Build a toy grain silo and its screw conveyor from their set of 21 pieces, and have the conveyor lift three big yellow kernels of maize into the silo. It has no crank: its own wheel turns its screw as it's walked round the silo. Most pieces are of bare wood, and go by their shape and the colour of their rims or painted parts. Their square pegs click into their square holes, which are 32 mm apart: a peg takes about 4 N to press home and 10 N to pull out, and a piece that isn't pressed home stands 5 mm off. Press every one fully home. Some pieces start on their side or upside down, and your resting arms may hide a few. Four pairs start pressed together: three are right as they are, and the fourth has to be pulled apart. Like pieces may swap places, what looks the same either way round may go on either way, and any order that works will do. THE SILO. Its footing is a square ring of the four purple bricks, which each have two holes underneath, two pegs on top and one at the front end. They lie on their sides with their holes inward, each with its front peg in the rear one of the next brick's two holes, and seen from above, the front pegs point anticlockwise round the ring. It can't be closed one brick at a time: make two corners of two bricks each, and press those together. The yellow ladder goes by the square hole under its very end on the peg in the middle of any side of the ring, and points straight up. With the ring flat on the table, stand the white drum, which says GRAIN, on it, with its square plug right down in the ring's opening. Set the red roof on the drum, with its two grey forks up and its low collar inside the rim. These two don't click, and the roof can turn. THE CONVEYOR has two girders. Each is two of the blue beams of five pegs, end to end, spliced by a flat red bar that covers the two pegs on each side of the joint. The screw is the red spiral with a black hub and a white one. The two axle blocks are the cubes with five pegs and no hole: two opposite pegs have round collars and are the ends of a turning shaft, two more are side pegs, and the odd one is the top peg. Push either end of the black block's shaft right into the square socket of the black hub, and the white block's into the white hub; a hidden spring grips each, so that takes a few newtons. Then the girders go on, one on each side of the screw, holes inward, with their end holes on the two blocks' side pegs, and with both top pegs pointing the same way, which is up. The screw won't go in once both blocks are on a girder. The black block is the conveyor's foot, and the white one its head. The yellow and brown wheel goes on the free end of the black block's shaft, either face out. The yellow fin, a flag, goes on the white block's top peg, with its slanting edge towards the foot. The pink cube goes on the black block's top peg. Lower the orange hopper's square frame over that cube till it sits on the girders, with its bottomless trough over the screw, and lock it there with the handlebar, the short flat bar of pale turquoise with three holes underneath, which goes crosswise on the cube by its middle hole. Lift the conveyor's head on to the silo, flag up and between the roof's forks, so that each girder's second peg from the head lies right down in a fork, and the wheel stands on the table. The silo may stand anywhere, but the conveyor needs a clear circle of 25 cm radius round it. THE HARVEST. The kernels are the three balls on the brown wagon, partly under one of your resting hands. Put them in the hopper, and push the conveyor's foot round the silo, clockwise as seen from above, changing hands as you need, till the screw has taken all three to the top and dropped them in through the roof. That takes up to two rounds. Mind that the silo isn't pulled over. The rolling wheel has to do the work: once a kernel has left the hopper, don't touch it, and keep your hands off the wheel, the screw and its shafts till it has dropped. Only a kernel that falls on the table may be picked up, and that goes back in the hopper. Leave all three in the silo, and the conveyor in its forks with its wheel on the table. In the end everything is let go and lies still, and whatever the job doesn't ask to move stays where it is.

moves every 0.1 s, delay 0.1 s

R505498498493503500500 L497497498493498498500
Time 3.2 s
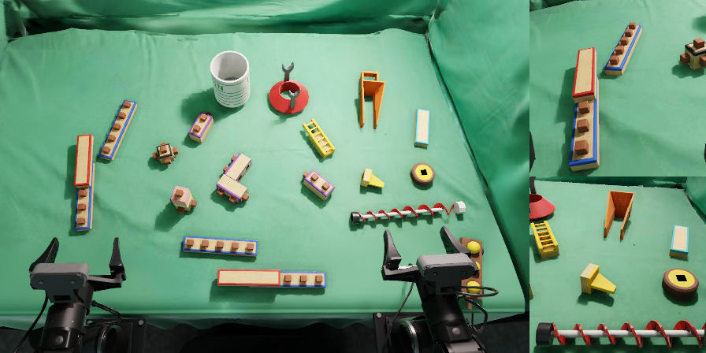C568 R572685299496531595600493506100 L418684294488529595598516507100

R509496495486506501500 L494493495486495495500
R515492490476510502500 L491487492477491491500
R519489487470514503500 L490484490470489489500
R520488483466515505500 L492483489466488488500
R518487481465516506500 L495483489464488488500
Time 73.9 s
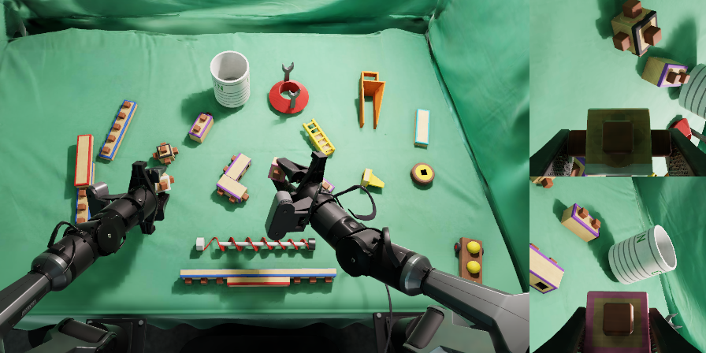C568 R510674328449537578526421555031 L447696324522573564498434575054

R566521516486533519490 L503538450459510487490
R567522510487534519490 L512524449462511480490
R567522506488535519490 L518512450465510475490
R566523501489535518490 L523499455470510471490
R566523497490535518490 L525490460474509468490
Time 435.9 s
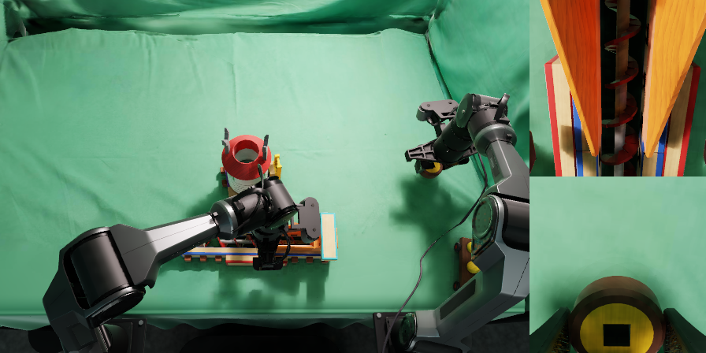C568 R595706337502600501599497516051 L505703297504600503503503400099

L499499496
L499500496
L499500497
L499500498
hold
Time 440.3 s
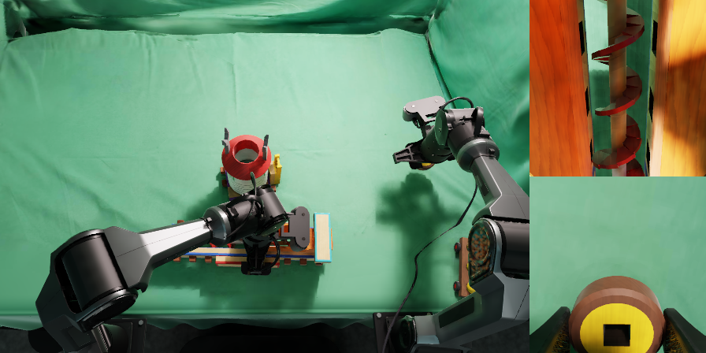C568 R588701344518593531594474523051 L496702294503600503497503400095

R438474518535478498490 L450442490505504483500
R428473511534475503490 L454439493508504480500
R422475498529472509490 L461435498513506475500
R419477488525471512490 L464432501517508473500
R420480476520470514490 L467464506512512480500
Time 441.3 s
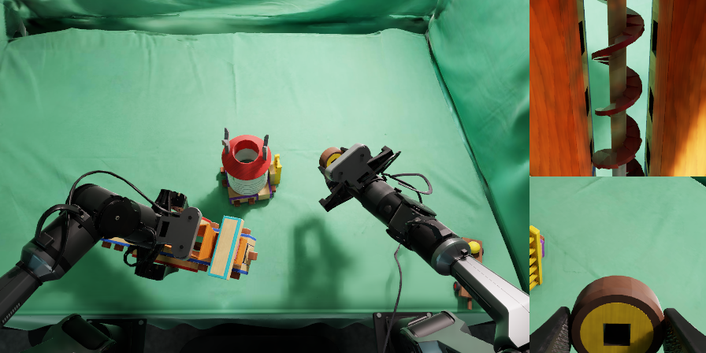C568 R529684330451551571570474567051 L465687291535594500477509403095

R446496428498470517490 L505521510493501501500
R451498424496470516490 L505514509495500500500
R461499424495472514490 L505505508
R468500426494473513490 L505500507
R478501439494478510490 L504496506
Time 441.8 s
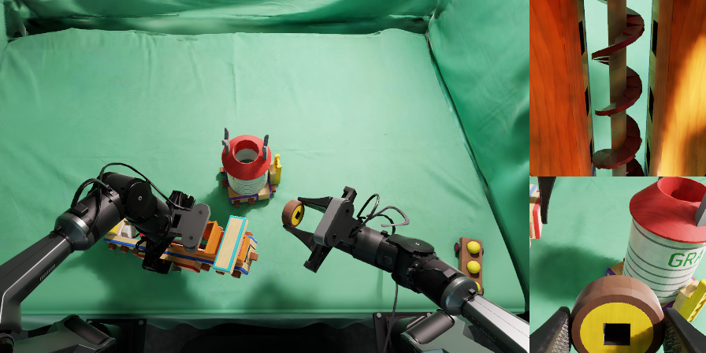C568 R511682300419540542541489590051 L465695291532594491474499403095

R485501449494483508490 L504495507502499497500
R491501464495488505490 L505495507502499497500
R494502473496491504490 L505495506502499498500
R496502483497495502490 L504495505
R498502490498497501490 L503496504
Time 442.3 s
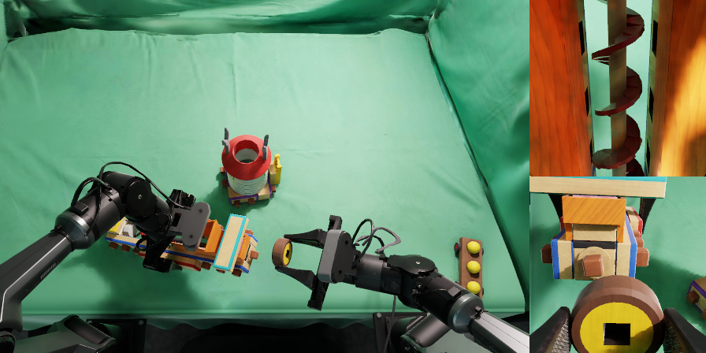C568 R507681286411536527527496596051 L466694292533594492475500403095

R499502494 L501498503
R500503496
R500503497
R500503497
R500502497
R500501498
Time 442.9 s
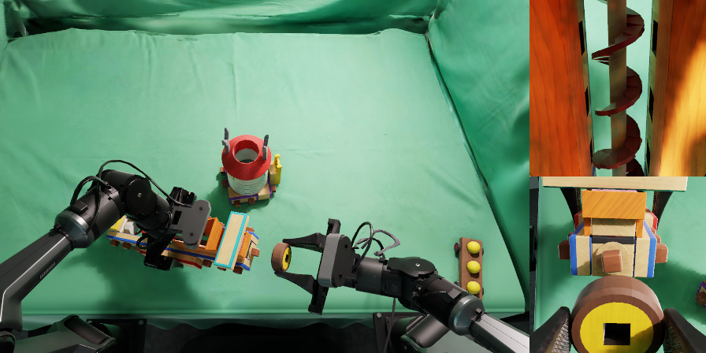C568 R507682284410536525525496597051 L466694293533594493475501403095

hold
hold
hold
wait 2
R493496503504499499490
R485492505510498497490
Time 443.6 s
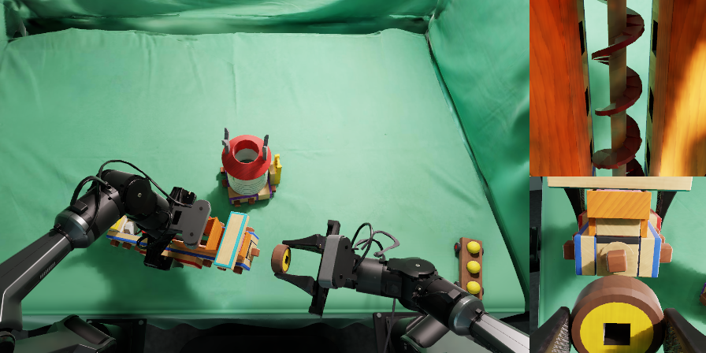C568 R506682283410536524524497597051 L466694293533594493475501403095

R482489507512498496490
R483488511512500497490
R490492509507501498490
R495495507504502499490
R498496505
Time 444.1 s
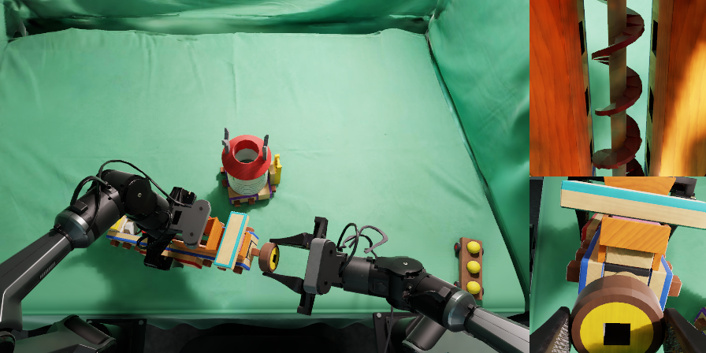C568 R501679284410536525521485597051 L466694293533594493475501403095

R498497505
R498496505
R498496505
R499498504
R500499502
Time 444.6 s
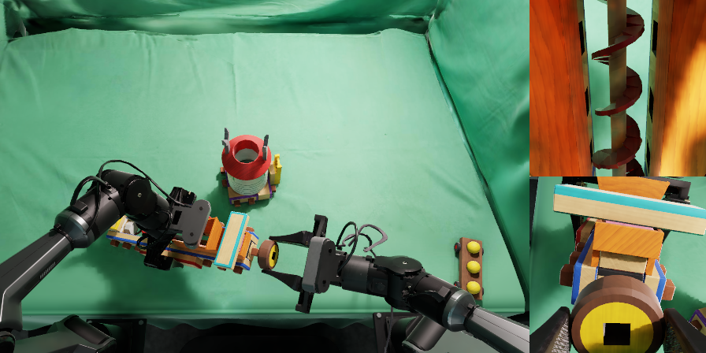C568 R501679285410535526522484596051 L466694293533594493475501403095

hold
hold
hold
R496500500501499501490
R493500500502498502490
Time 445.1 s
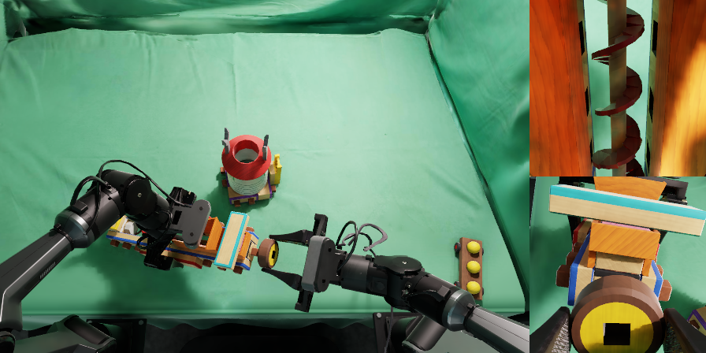C568 R501679285410536527522483596051 L466694293533594493475501403095

R494499500
R496497499
R498497498
R498497498
R498498498
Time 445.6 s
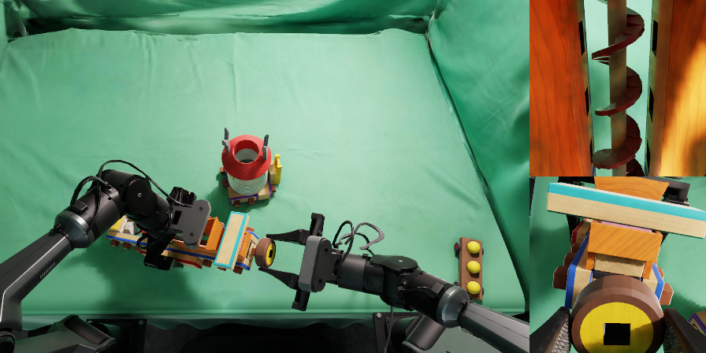C568 R499679286410535526521482596051 L466694293534594493475501403095

R499498498
hold
hold
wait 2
R498501500
R496503500
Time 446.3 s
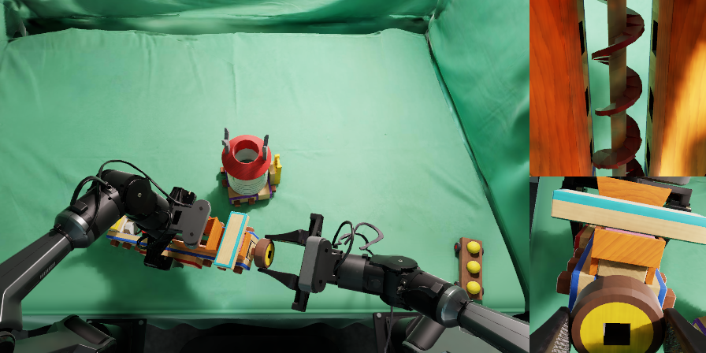C568 R499679285409534526521482596051 L466694293534594493475501403095

R495503502
R494503503
R495502502
R497501501
hold
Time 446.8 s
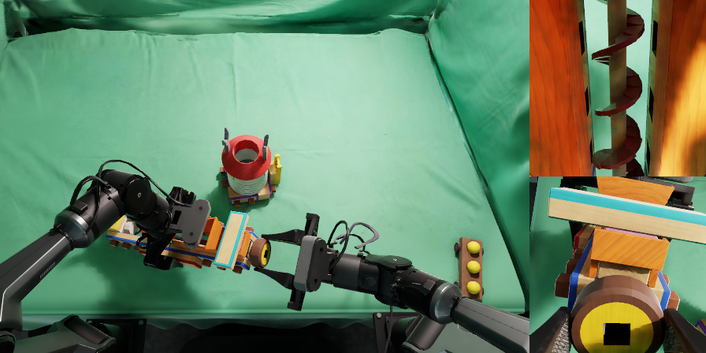C568 R497680286409534526521483596051 L466694293533594493475501403095

hold
hold
R498500500
R497501501
R495501501 L504498499500500498500
R494501501 L508495499500500497500
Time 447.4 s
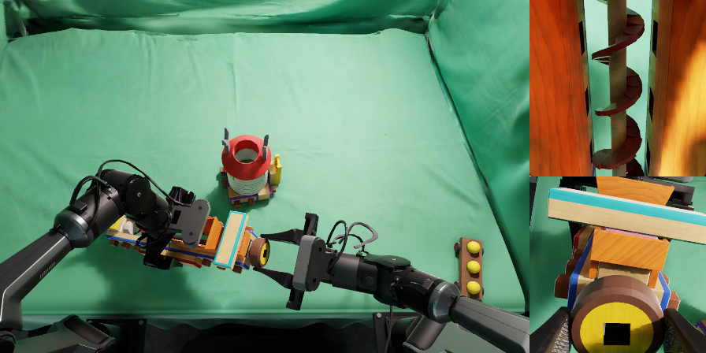C568 R496680286409534526521483596051 L466694293533594493475501403095

R495501502500500499490 L511494498500500496500
R497501504499501499490 L514492497500499495500
R499505502499500498490 L515492497500499494500
R501510499498500496490 L515491497500499494500
R498505497499499498490 L515491497500499494500
R496499495500497500490 L515492497500499494500
R495495497501498502490 L515492497500499494500
R494491500501498503490 L515491497500499494500
R498496499501499501490 L507496499500500498500
R502500499500500500490 L498501500500500501500
R503499499 L498501499
R504499499 L498502499499500501500
R503499498 L498502499
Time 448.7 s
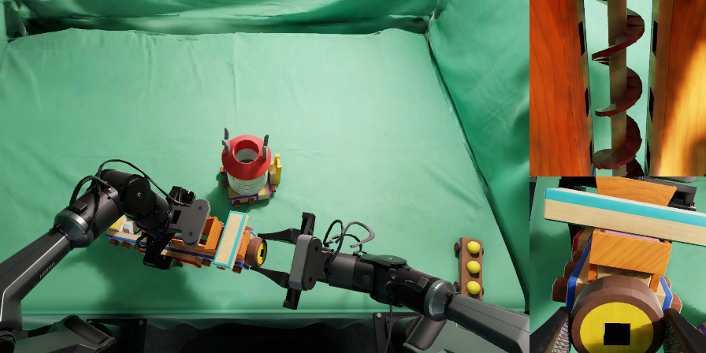C568 R495680286410534526521483596051 L466694293533594493475502403095

R503499498 L498501499
R503499498 L498501499
R502498498 L498501499
R502499498 L498501499
R502499498 L498501500
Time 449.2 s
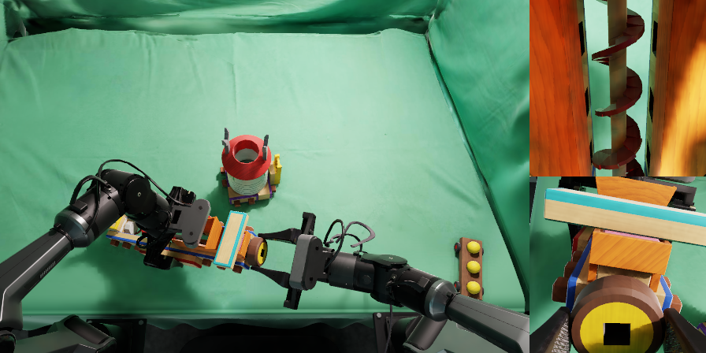C568 R496680286410534526521483596051 L466694293534594493475501403095

R502499498 L498501500
R501500498 L498501500
L498502500
L497502501
L498502501
L498501500
L498501500
R501500500500500500540 L498501500
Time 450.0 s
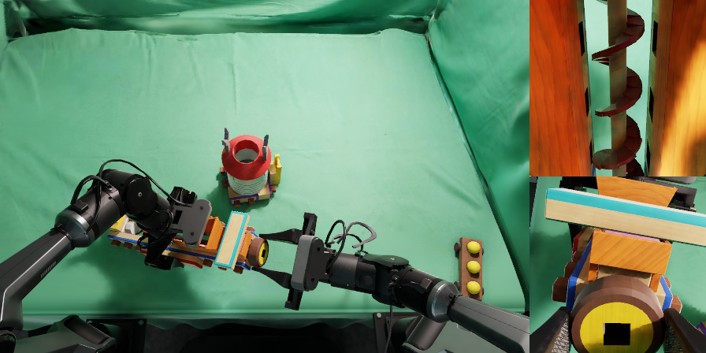C568 R496680286409534526521483596051 L467694293534594492475501403095

R501500500500500500540
R500500500500500500532
R499501501500500499512 L503499498
R499502501 L504499497
R499501502 L504499497
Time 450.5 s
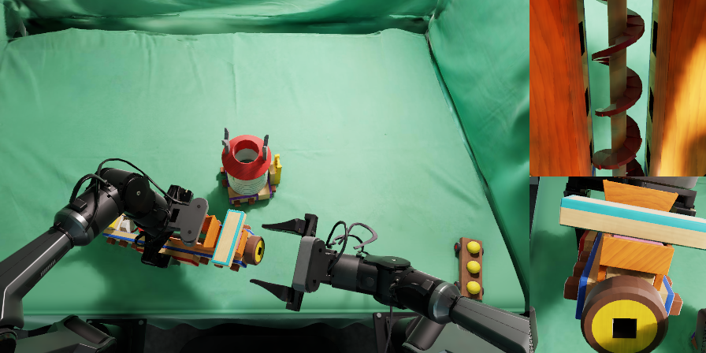C568 R496679286409533525521483596090 L464694294532595493476501403095

R500501502 L504499497
R513497498 L503499498
R525492494 L502499498
R530483511502507499500 L499492498506505500500
R529477529505513498500 L496484498513509500500
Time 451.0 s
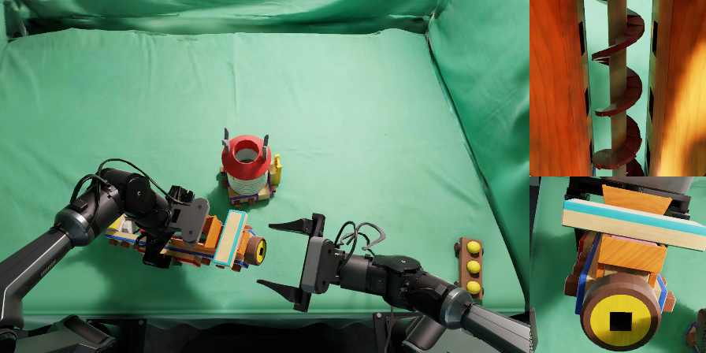C568 R501677285409532526521481596090 L465694294533594493475501403095

R523471552509521498500 L494473502521516501500
R519465566511525498500 L492467505527521503500
R520464573510528497500 L493464510530524506500
R523464575508530496500 L495461514532524507500
R529468575504532494500 L498459519532525508500
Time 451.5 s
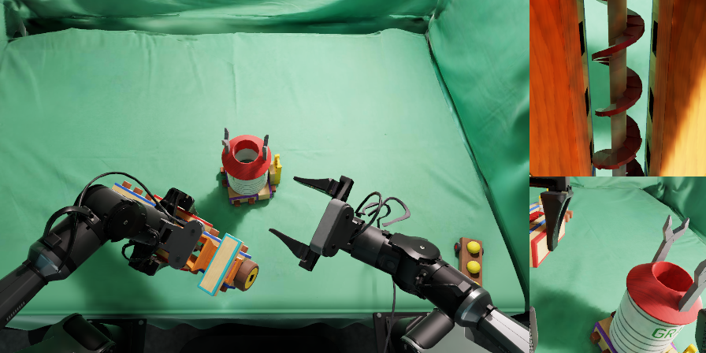C568 R508663308421529554545468583090 L464684293530595512452525416095

R535471573500533493500 L501458522532525508500
R537476567492534491500 L506460524531526511500
R527487543491522494500 L505472519522517508500
R526490538485520492500 L507473519522518509500
R509493523475509493500 L512476522523520512500
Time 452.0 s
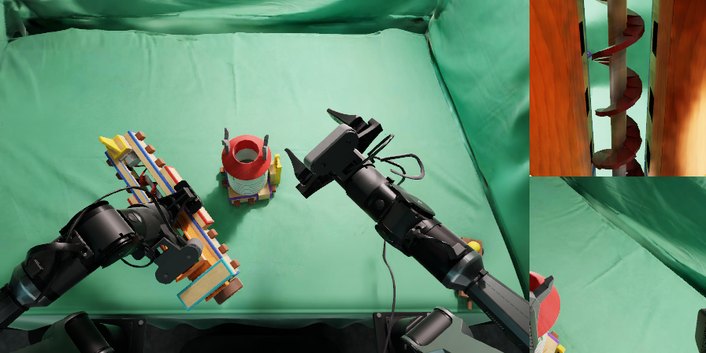C568 R521652336455539581573463558090 L465672298524590535423540450095

R496493512466502494500 L520475524525525516500
R475492489466488498500 L528480526526526519500
R462490475470478502500 L535485525525527521500
R462487471478476504500 L542490523523527522500
R465485472484476505500 L548492522522527521500
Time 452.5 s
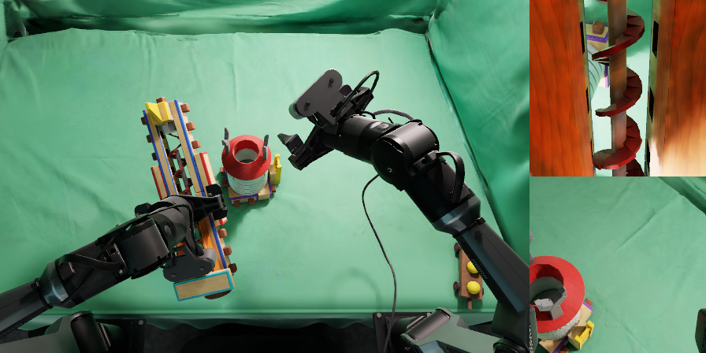C568 R512647334450569553562487577090 L474670305515585551403523491095

R475487479490482504500 L547499518519523518500
R482490484494487504500 L543506516516519514500
R491494491496493503500 L528509512512512508500
R496497496498496502500 L516509510508507503500
R499498499 L508502508506503500500
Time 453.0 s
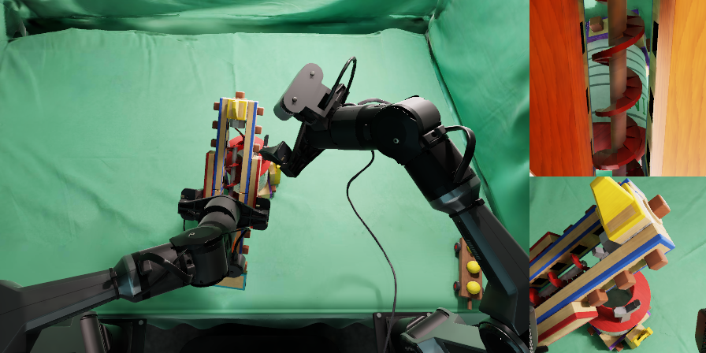C568 R506644327440571537549496587090 L487676309512580559401503515095

R499499500 L504498507505502500500
L503496506504502500500
L503496506504502500500
L503496506504502501500
L503496506504502501500
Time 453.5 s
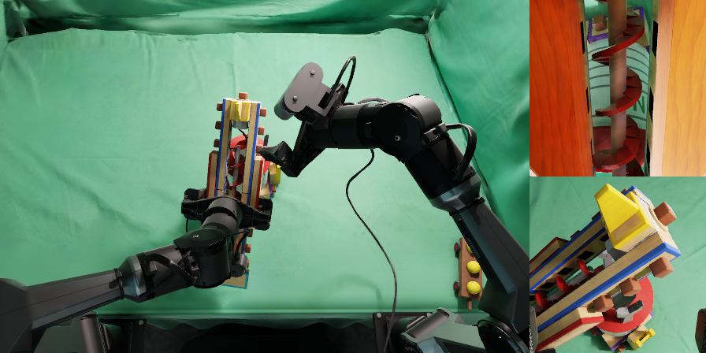C568 R505643327439571536548497587090 L487676309512579560401503515095

L502496505503502500500
L502497503
L500497502
L499498501
L499499501
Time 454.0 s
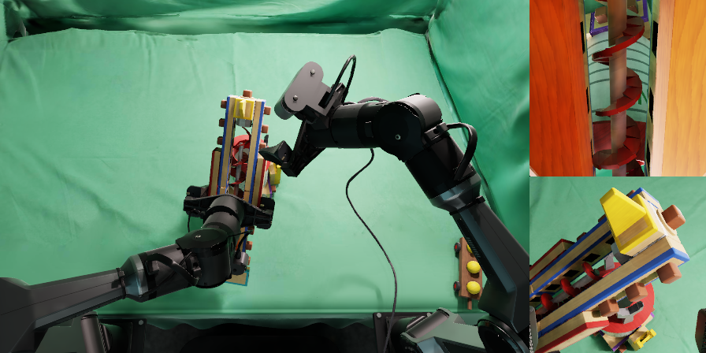C568 R505643327439570536548497588090 L488676311513578561402502517095

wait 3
L499504500502500500500
L499508499504501500500
L500513499503501500500
L502515498
L503511498
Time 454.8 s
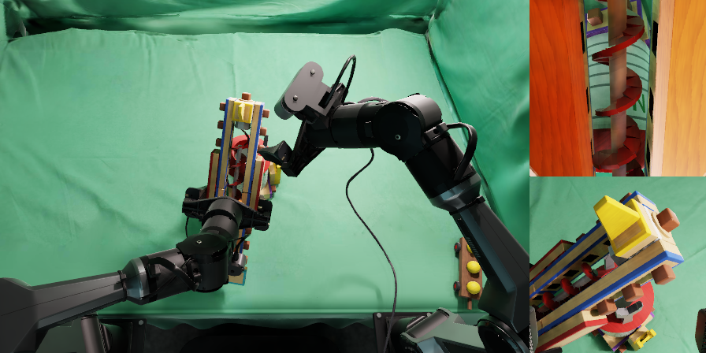C568 R505643327439571536548497588090 L487678311513576564402501518095

L502508498
L501505498
L501505498
L500505498
L500505498
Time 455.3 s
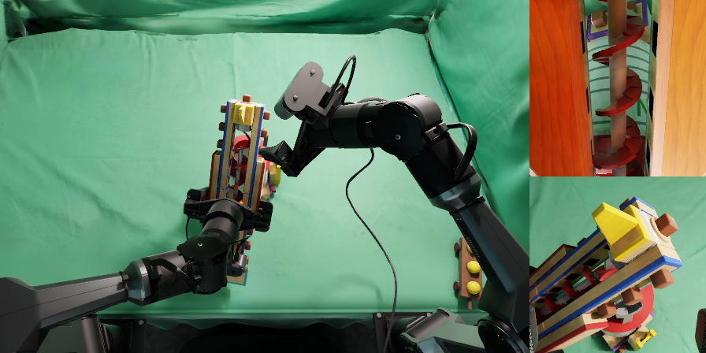C568 R505643327439571536548497588090 L488680311514575565402502518095

L500504498
L500504498
L500503499
L499502499
hold
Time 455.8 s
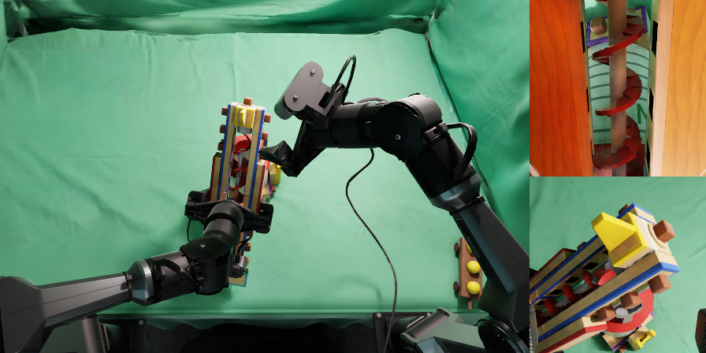C568 R505643327439571536548497588090 L488681311513576564402501519095

L500497500
L501497500
L501497500
L501497500
L501497500
L501497501
L501497501
L500499500499501499500
L500501499498502499500
L500504500498502499500
L499508501
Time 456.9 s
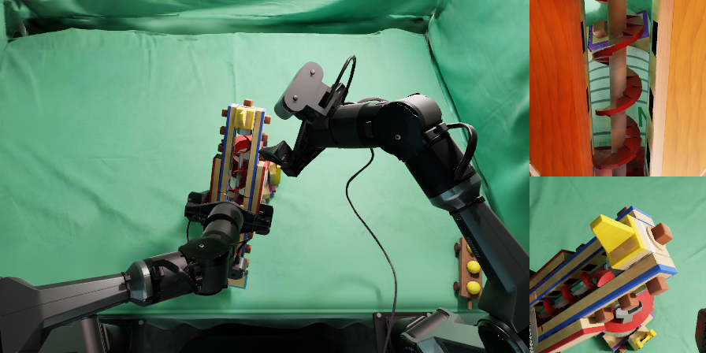C568 R505643327439571536548497588090 L488681310514577563402502519095

L498510501
L497512501
L498512502
L498512502
L498513503
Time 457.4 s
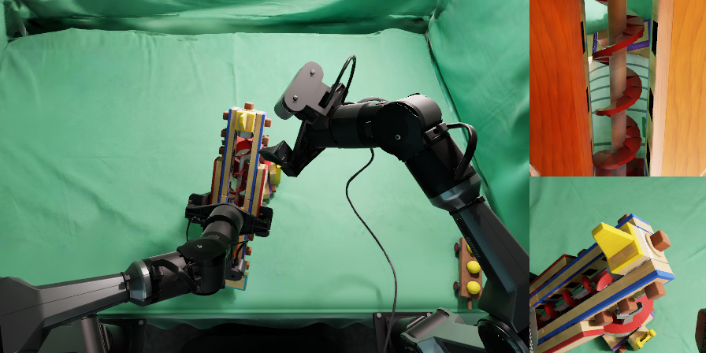C568 R505643327439571536548497588090 L488683309516577562402504520095

L497515503
L497512503
L497509502
L497507502
L497506502
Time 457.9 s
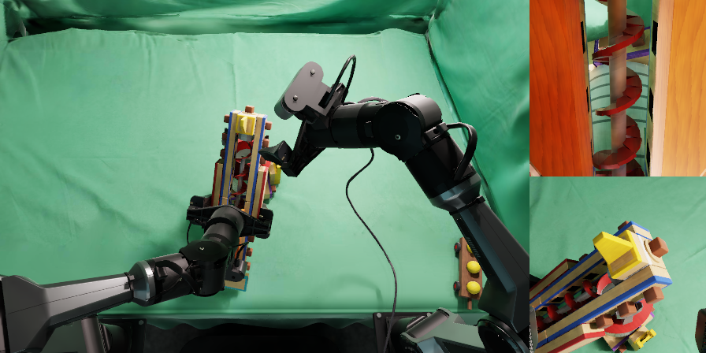C568 R505643327439571536548497588090 L489686309516577562402504521095

L497506502
L497506502
L497505502
L498504501
L499503500
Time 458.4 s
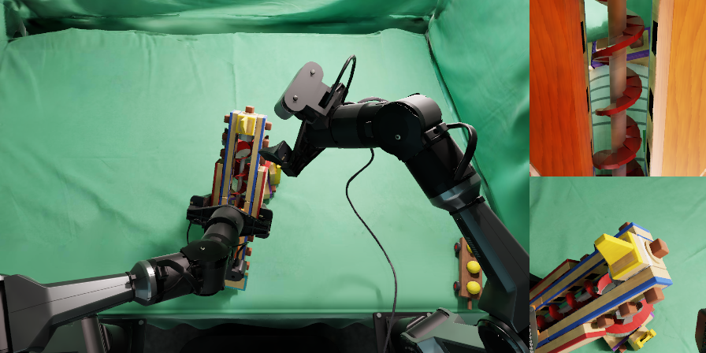C568 R505643327439571536548497588090 L488687310516577562402503521095

L499502500
hold
hold
L500499500500500500514
L500500500500500500505
hold
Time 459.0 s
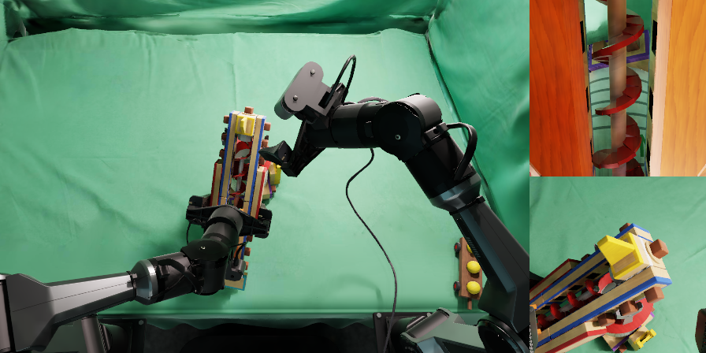C568 R505643327439571536548497588090 L488687310515577562402502521098

hold
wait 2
L498490490
L495479481
L495476478
L493479480
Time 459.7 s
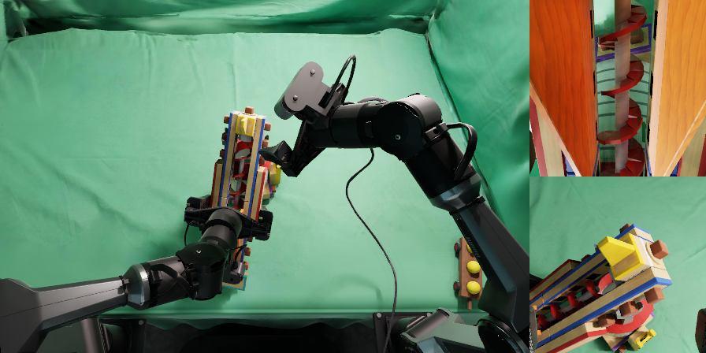C568 R505643327439571536548497588090 L488683307517576562402505521099

L495489487
L496496492
L497500496
L497501497
L498501497
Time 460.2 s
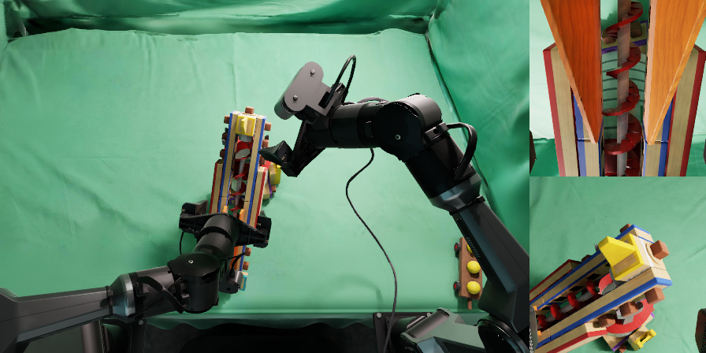C568 R505643327439571536548497588090 L487678304517576562402505520099

L498501497
L498501498
hold
hold
hold
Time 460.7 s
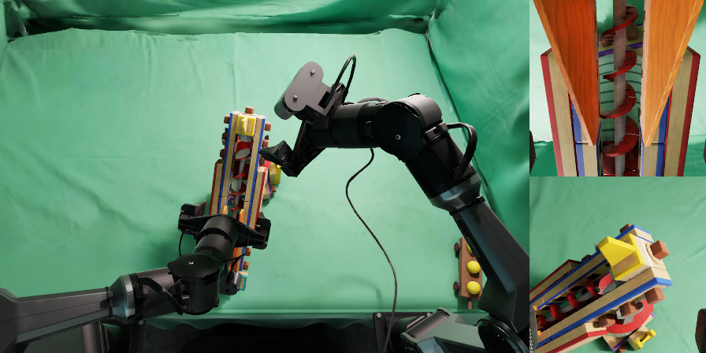C568 R505643327439571536548497588090 L487679303516577562402503521099

hold
R513506506498505498460
R526512511497509497460
R546522516494516495468
R561530518492520494488
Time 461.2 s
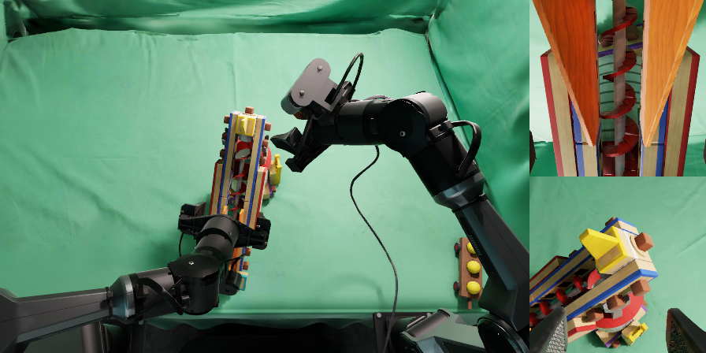C568 R512646330443573539555499584047 L487679303516577562402503521099

R570531514491523494500
R573531510490524494500
R574531503490525494500
R575532498489525494500
R575533491489525494500
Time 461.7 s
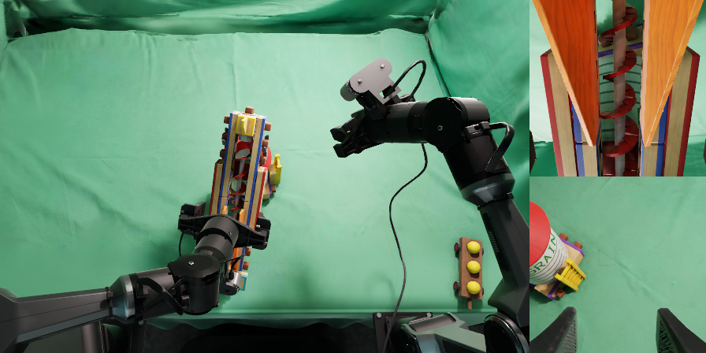C568 R539658336462581544578503563044 L487679303516577562402503521099

R574533486489526495500
R572532478488526496500
R571532474488526496500
R568532467488527496500
R565532461487527497500
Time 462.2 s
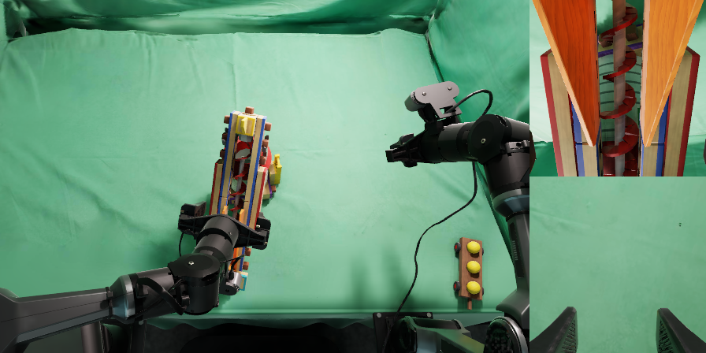C568 R570671331483590541596505529044 L487679303516577562402503521099

R561532454487527498500
R557532449487528499500
R551532443486528499500
R546531439486529500500
R538531433485529501500
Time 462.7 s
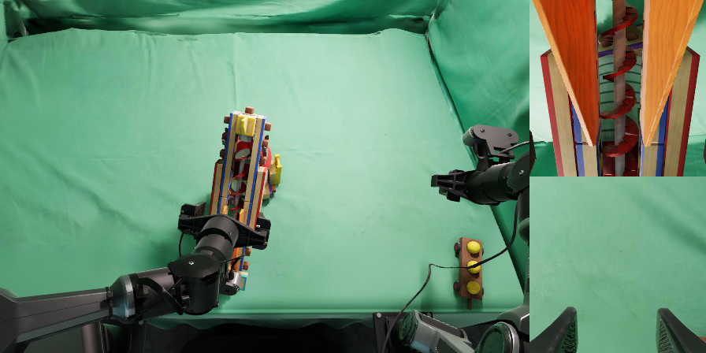C568 R595683313499596528599504488044 L487679303516577562402503521099

R532531430485530502500
R523530429485529502500
R516528429486529503500
R507524438488524503500
R501520446490521503500
